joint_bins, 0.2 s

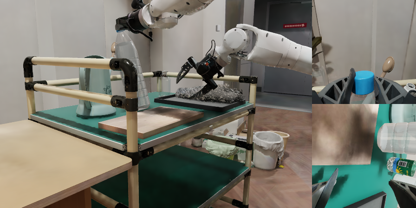R joints -59 -92 64 -78 -81 11 60, 609 6 119, 69 19 -69, 67 18 72, 82. L joints 177 94 -101 -18 -169 -6 2, 836 121 345, 98 -10 -17, -10 -100 0, 25. Camera 5 829 262, 66 -72 -19, -74 -67 0

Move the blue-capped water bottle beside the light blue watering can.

128 128 128 128 128 128 128 245 119 127 128 110 128 120 130 0
